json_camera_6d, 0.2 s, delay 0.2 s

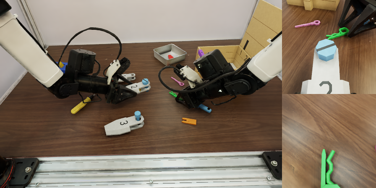R 152 11 646, -43 19 88, 76 -44 47, 40. L -35 -16 625, 90 11 42, 26 63 -73, 49. Camera 454, -3 -75 -66
{"right": {"position": [0.152, 0.011, 0.646], "rotation": [-0.481, -0.875, -0.043, 0.763, -0.443, 0.471], "gripper": 0.040}, "left": {"position": [-0.035, -0.016, 0.625], "rotation": [0.350, -0.765, -0.540, 0.262, 0.634, -0.728], "gripper": 0.049}}

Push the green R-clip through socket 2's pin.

{"right": {"position": [0.149, 0.012, 0.653], "rotation": [-0.483, -0.875, -0.030, 0.766, -0.439, 0.470], "gripper": 0.041}, "left": {"position": [-0.035, -0.016, 0.625], "rotation": [0.350, -0.765, -0.540, 0.262, 0.634, -0.728], "gripper": 0.005}}
